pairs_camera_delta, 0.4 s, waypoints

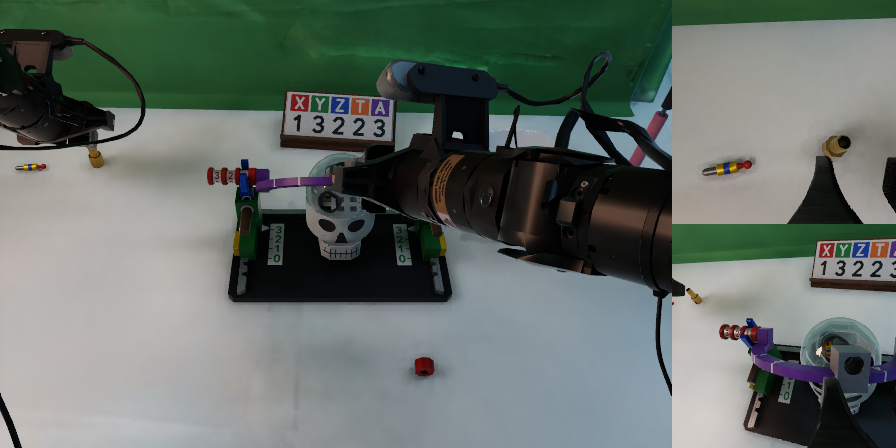R 41 -47 519, -39 -17 91, 92 0 39, 34. L -327 -113 712, 0 11 99, 100 4 0, 30. Camera 537, 3 -67 -75

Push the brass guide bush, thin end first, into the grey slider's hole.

R: position x=+0 y=+0 z=+0 grip=+1 | L: position x=-2 y=+6 z=+43 rotation rx=-0.6 ry=+3.4 rz=+4.1 grip=+1
